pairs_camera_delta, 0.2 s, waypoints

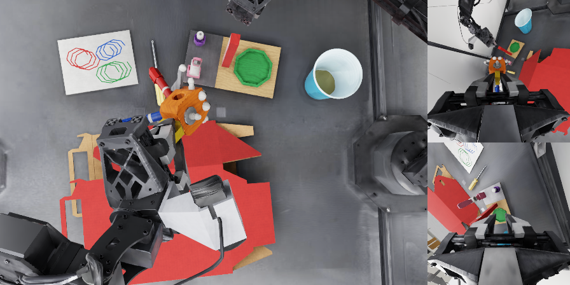R 50 -238 737, -29 28 92, 46 -80 39, 23. L -52 -14 514, 21 -66 72, 29 75 60, 12. Camera 867, 7 -6 -100

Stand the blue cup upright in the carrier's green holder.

R: position x=+30 y=+3 z=-14 rotation rx=+0.2 ry=-6.9 rz=-3.3 grip=+1 | L: position x=+1 y=-8 z=+0 rotation rx=-1.0 ry=+1.5 rz=-1.9 grip=-12
